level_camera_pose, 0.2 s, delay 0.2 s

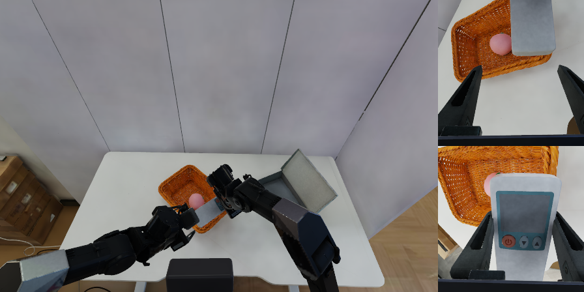R 18 716 409, -19 88 44, 55 47 -69, 57. L -102 663 313, 38 64 67, 53 44 -72, 82. Camera 898, 0 73 69, 100 0 0
R505679352481588544555547431057 L475666328538564567553544428082

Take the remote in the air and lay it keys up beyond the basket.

R502677351481586547549550428040 L478666328539565566550545426081
